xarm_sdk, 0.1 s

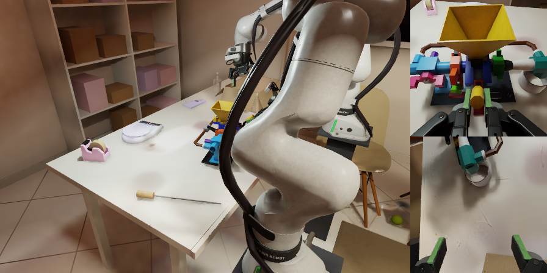R 496 -323 206, -27 46 -85, 96 1 -29, 86. L 293 -10 170, 84 18 -51, 21 -98 1, 16. Camera -104 936 642, 49 -73 -48, -83 -55 -1
right.set_servo_cartesian([496.2, -323.0, 205.8, -161.0, -26.4, 82.1])
right.set_gripper_position(850)
left.set_servo_cartesian([293.1, -9.9, 170.3, 179.3, -59.2, 12.9])
left.set_gripper_position(158)

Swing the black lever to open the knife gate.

right.set_servo_cartesian([496.0, -323.0, 205.8, -160.9, -26.3, 82.0])
left.set_servo_cartesian([288.8, -14.2, 167.4, 179.1, -59.8, 13.4])
left.set_gripper_position(5)
